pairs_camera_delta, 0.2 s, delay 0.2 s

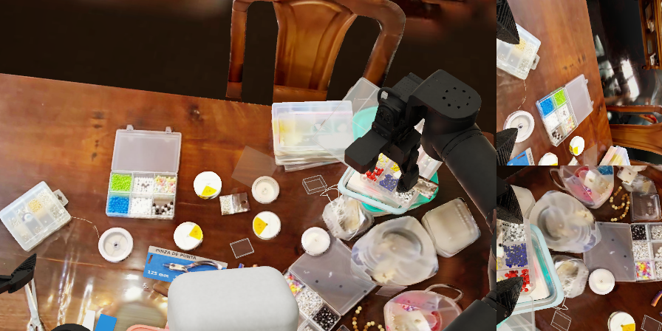R 275 28 1405, 3 55 83, -71 -58 41, 63. L -453 150 1382, 39 -45 80, 88 44 -18, 92. Camera 1565, 0 -36 -93

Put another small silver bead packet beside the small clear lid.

R: position x=+1 y=+7 z=+6 rotation rx=+4.9 ry=+3.4 rz=-3.9
